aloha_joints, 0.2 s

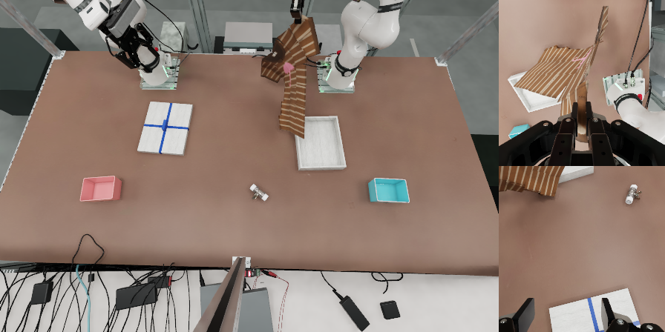R joints 71 -67 -33 -148 -20 112 -19, 297 -322 433, 12 45 -88, 95 -31 -3, 70. L joints -47 -17 -13 -99 -1 72 44, 193 178 527, -5 19 -98, -97 22 9, 12. Camera 872 33 1034, -31 -1 -95, -2 100 0
[-0.812, -0.294, -0.220, -1.726, -0.014, 1.255, 0.775, 0.13, 1.241, -1.167, -0.571, -2.583, -0.347, 1.949, -0.335, 0.80]

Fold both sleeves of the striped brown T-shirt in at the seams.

[-0.786, -0.182, -0.204, -1.572, -0.033, 1.161, 0.720, 0.00, 1.275, -1.233, -0.584, -2.690, -0.327, 2.101, -0.331, 0.80]
